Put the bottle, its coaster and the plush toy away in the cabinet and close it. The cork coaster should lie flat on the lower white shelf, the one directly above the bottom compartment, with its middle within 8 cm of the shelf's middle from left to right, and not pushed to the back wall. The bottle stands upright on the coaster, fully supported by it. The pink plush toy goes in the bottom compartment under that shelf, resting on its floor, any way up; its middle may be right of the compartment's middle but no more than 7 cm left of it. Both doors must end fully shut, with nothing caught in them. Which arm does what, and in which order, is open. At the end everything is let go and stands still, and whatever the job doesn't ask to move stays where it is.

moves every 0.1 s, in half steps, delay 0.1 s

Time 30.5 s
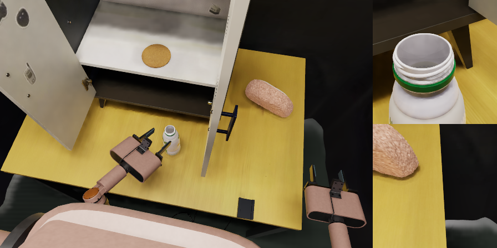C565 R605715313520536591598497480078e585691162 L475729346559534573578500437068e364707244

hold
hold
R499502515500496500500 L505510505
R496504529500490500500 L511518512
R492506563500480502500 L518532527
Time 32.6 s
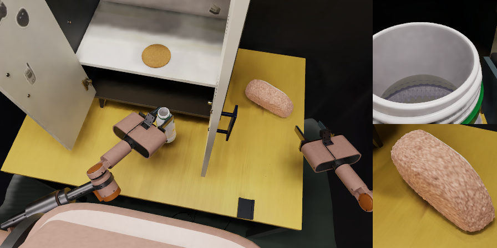C565 R599719352478537590597501524078e640686206 L479709361557534575580500440045e368708267

L474382524500494500490
L472380524502494498490e534496558
L474380524502494498490e545494560
L474380524500494498490
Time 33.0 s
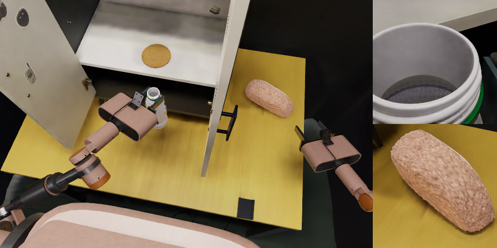C565 R599719352478537590597501524078e640686206 L473686366553535577582501443045e373707280

L474380524500494498490
L478382531502488498490
L481384538502482500490
L491404559502478500490e593452589
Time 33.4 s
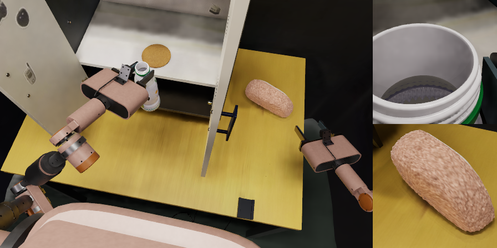C565 R599719352478537590597501524078e640686206 L467662372547535581586500450045e385702297

L501422577502476498490e580446582
L511456596500484498490
L516480609500494500490
L513496616
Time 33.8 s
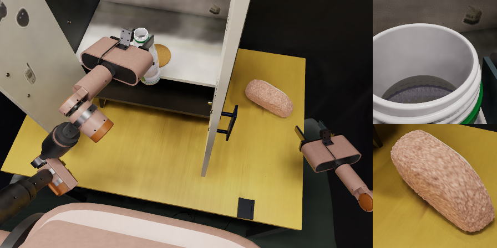C565 R599719352478537590597501524078e640686206 L469648389537534586592499461045e398692313

L513504616e477462549
L508516590e473472536
L505524566
L503528536
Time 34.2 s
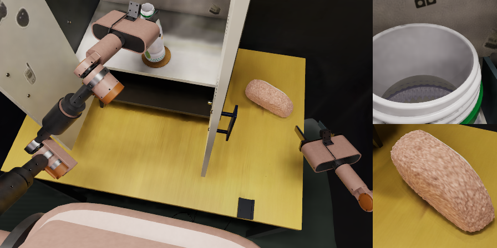C565 R599719352478537590597501524078e640686206 L471650410536534587592499462045e395686321

L501528514
L501518504
L500512500e482498504
L500504500e485494507
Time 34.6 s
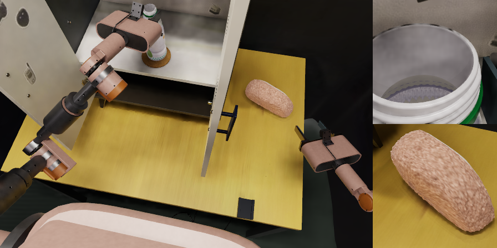C565 R599719352478537590597501524078e640686206 L472654413536534587592499462045e394687320

hold
hold
hold
R502506510495494495500 L498502500500500500520
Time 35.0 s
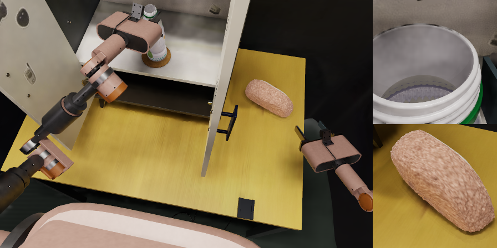C565 R599719352478537590597501524078e641686207 L472654413537534587592499462045e392687321

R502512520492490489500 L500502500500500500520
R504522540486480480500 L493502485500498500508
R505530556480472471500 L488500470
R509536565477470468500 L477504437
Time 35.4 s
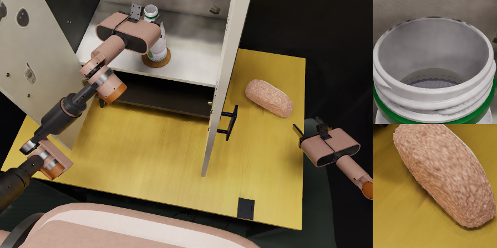C565 R599723358472547584593492535078e644683217 L471654412536534587593499462064e391688319

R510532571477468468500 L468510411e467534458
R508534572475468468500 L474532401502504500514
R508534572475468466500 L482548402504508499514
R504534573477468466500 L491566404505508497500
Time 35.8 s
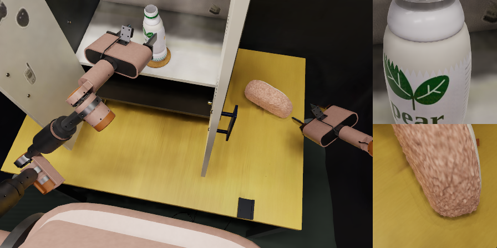C565 R602731372469568567578478559078e645679242 L465658394537533587592500461076e385695310

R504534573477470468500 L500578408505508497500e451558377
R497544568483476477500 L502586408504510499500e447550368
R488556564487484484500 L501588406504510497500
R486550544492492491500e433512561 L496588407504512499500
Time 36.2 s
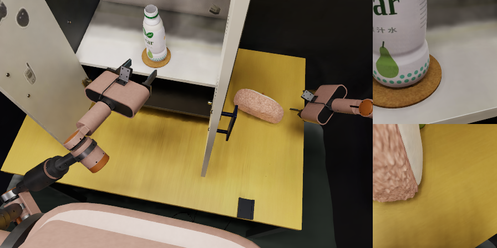C565 R603739387473582551558472576078e636675266 L465674375543528586590499455078e374705287

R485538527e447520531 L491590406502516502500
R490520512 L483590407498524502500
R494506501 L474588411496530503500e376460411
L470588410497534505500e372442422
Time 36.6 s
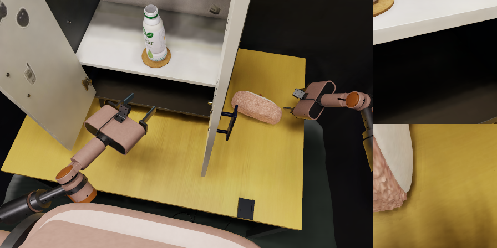C565 R600746391474584547556473579078e627677274 L464691356556526579582500442078e354704265

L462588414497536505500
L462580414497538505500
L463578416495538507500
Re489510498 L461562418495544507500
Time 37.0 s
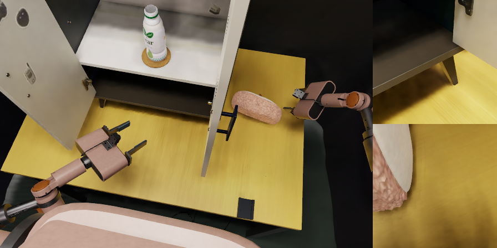C565 R600746391474584547556473579078e627677274 L458707338574529561563500423078e330690254

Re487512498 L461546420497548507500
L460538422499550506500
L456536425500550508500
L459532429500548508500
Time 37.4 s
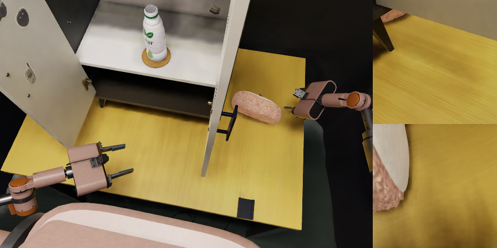C565 R601746392474584548556472578078e626678274 L450717321589533531533500405078e313672261

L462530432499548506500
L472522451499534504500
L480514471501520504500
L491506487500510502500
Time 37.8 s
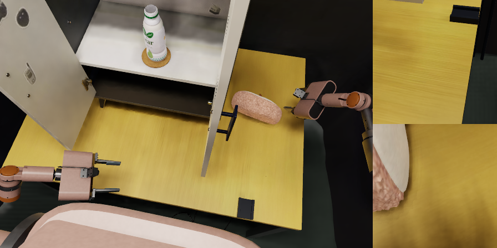C565 R601746392474584548556472578078e626678274 L444722309593537504505500400078e307660271

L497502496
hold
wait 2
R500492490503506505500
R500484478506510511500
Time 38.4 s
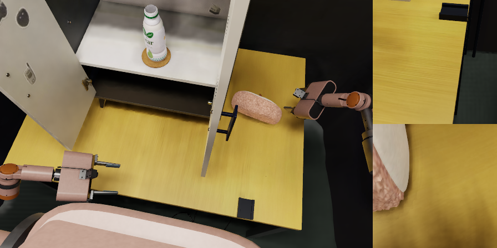C565 R600746391474583548556473578078e627679272 L443722307593537501501500400078e307659273

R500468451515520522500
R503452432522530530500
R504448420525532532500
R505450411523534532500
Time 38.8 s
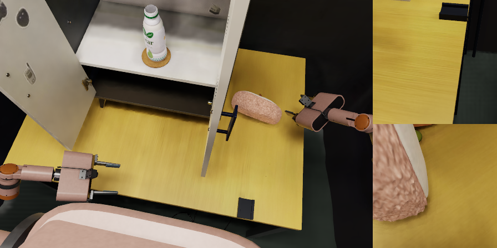C565 R600738381469572562573476564078e634685253 L443722307593537501501500400078e307659273

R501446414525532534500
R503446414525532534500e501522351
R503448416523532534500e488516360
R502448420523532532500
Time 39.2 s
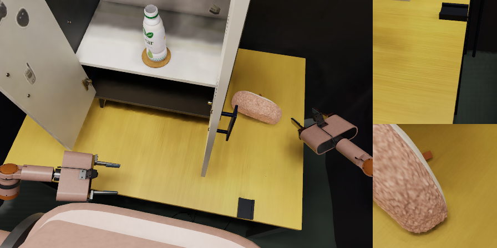C565 R600726364471551581591489539078e637690223 L443722307593537501501500400078e307659273

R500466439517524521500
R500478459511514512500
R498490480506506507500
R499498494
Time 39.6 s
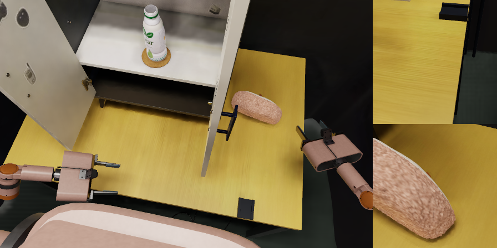C565 R601720353478538590597499524078e634691205 L443722307593537501501500400078e307659273

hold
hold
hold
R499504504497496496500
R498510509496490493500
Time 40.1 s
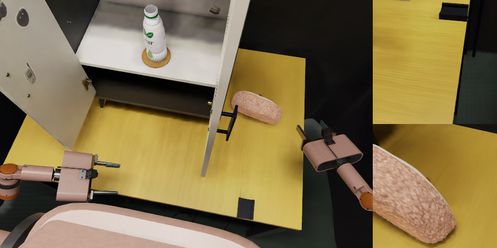C565 R600719353478537590597499524078e634691205 L443722307593537501501500400078e307659273

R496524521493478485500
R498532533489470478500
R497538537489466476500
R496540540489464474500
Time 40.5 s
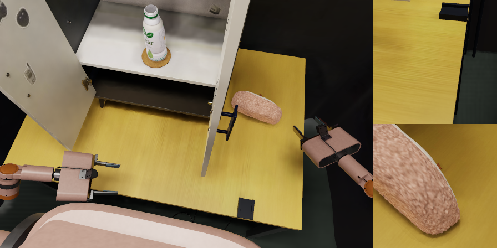C565 R599725357468545583590488541078e640687215 L443722307593537501501500400078e307659273

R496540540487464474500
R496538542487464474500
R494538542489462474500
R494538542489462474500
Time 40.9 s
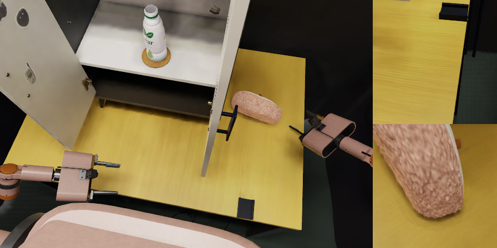C565 R598734365458560568571476566078e641685233 L443722307593537501501500400078e307659273

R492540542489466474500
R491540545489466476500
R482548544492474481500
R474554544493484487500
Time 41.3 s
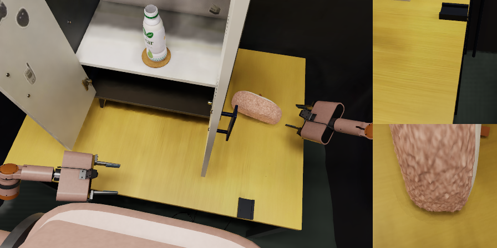C565 R597743374455573551546470583078e637683253 L443722307593537501501500400078e307659273

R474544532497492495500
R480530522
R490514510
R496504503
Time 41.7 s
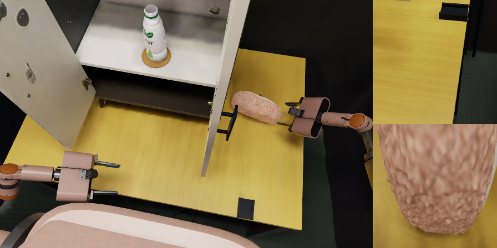C565 R592751379455576547540471587078e630684263 L443722307593537501501500400078e307659273

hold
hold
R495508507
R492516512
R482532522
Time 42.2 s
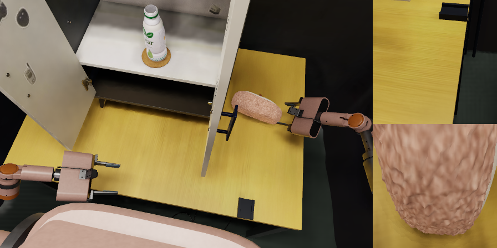C565 R592753380455576547540471587078e628684264 L443722307593537501501500400078e307659273

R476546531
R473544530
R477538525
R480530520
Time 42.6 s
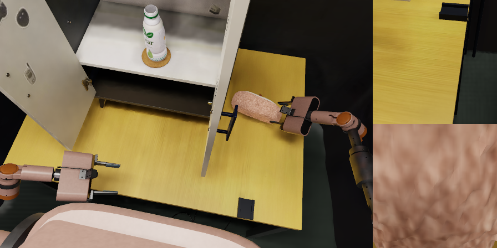C565 R587761385455576547540470587078e620685270 L443722307593537501501500400078e307659273

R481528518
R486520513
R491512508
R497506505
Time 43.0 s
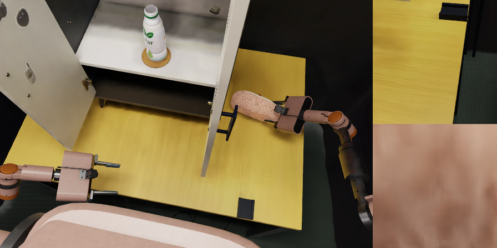C565 R584766389455576547540471587078e614685275 L443722307593537501501500400078e307659273

hold
R498500500500500500470
R500500500500500500470
R500500500500500500478
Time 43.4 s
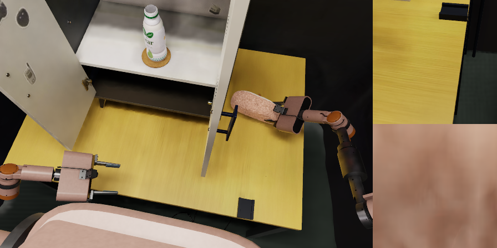C565 R584767389455576547541471587071e613685276 L443722307593537501501500400078e307659273

R500500500500500500479
R500500500500500500479
R499494494
R498486490
R496474480
R497462474
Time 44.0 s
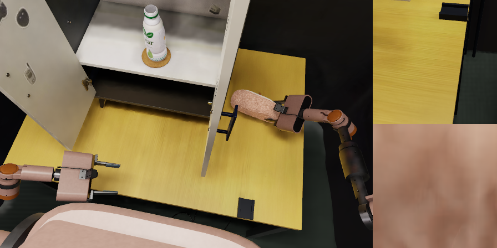C565 R584764389456576547540470586071e615685274 L443722307593537501501500400078e307659273

R498472478
R499482486
R500490492
R500496498
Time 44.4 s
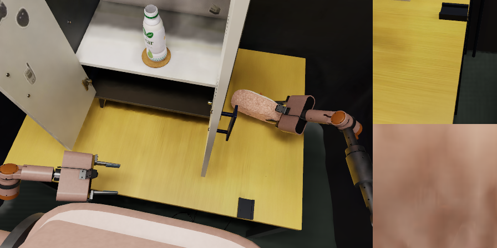C565 R583758385456576548540469586071e621686269 L443722307593537501501500400078e307659273

hold
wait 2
R499500484 L505500493501506504500
R496498468498500502490 L511500484501512506500
R492494432497496507490 L522498469502520510500
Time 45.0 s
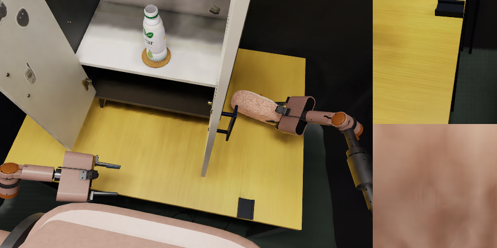C565 R583758383455576547540470586071e623686266 L443723306592539499499500400078e307659276

R488492402496496509490 L532498457503528516500
R489492386494496511490 L526498466507526513500
R488490380496494511490 L516498480506518509500
R487492376496496511490 L509498492503508504500
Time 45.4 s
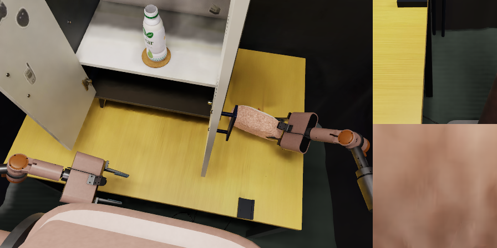C565 R580756363449574543539475589071e631689250 L448723299587547485483499401078e310656289

R487494376494496511490 Le502506498
R488492378494496509490
R488490378496496509490e520498398
R478484382496494511490e513494403
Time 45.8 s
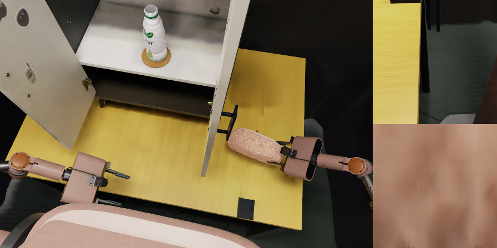C565 R577755338442571539538482591071e638689230 L449723298586548483480501402078e310656291

R469478386494494511490
R459468390494492511490
R453460397494490511490
R449456398494490511490
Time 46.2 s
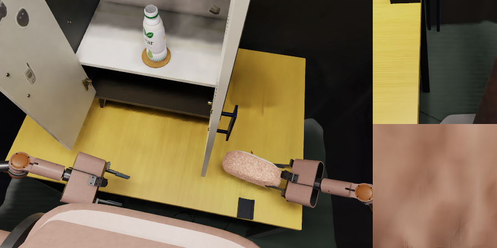C565 R569749314434567533534488593071e642685212 L449723298586548483480501402078e310656291

R447456400494490509490
R447458398494490509490
R447456400494490511490e503478442
R435464421496492509490e490496461 Le500508490
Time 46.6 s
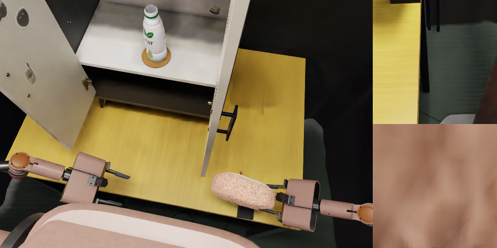C565 R558740294427563525528494596071e645680201 L449723298586548483480501402078e310656291

R421472444497492507490 Le500510490
R401484473499494504490
R385494499498496502490
R377498506500494502490
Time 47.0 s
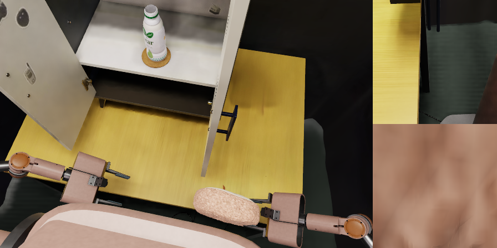C565 R541736283424561519524500597071e641684199 L449723298586548483480501402078e310657289

R376496515502494502490
R376496515
R376496513500496502490e407566545
R380496512e404558542
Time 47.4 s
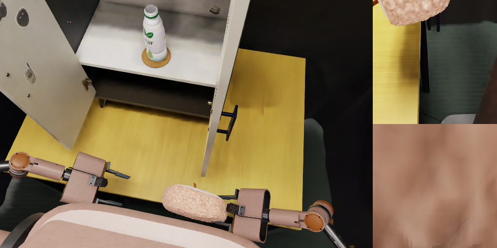C565 R516736286423561518522500597071e627697210 L449723298586548483480501402078e310657289

R386496511501496504490
R418496508
R446496505
R474500501 Le500508492
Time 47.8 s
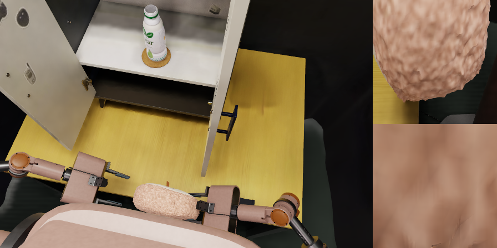C565 R496735287421559516520500598071e611706217 L449723298586548483480501402078e310657289

R492500502 Le500508492
hold
hold
hold
